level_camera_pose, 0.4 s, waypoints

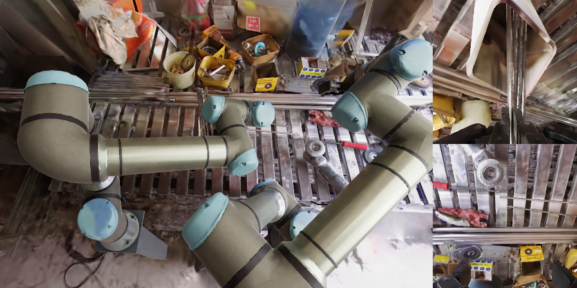R 383 588 510, 3 88 48, -100 0 5, 87. L -9 775 571, -48 71 52, -79 -10 -60, 7. Camera 1014, 1 87 49, 100 -1 0
R596647377503588548400500505087 L498694393452571552421490440007

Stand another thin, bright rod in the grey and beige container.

R596647377503588548400500505088 L498693392452571552421490440020
